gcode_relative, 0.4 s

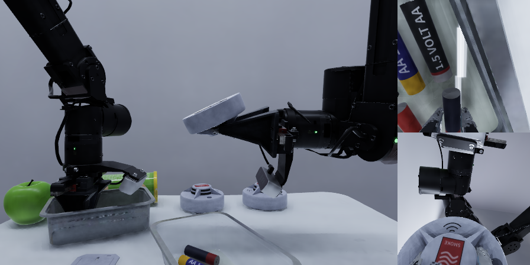R 344 -58 176, 9 100 3, -99 10 -13, 42. L 363 177 19, -2 2 -100, -100 -2 2, 13. Camera -46 -30 183, 100 3 -4, 3 -100 -2

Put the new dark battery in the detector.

T1 G91 G1 X0.0 Y0.0 Z0.0 A0.0 B0.0 C0.0 S0.0
T2 G91 G1 X1.6 Y-9.8 Z66.9 A-2.2 B-0.6 C0.4 S0.0
